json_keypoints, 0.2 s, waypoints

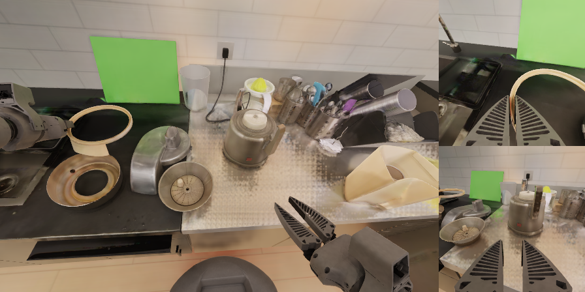R 362 -120 159, 86 27 -43, 30 -95 0, 38. L 662 535 163, 74 22 -64, 26 -97 -4, 9. Camera 230 94 563, 64 -11 -76, -8 -99 7
{"right": {"points": [258.3, -152.3, 210.4, 352.9, -91.8, 159.2, 370.6, -147.4, 159.4]}, "left": {"points": [573.8, 508.7, 239.3, 665.9, 520.7, 162.0, 658.4, 549.1, 163.0]}}

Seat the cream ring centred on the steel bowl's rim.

{"right": {"points": [258.3, -152.4, 210.4, 352.8, -91.2, 159.2, 370.9, -148.2, 159.4]}, "left": {"points": [533.2, 511.0, 235.0, 624.4, 527.4, 158.2, 619.8, 546.9, 159.4]}}
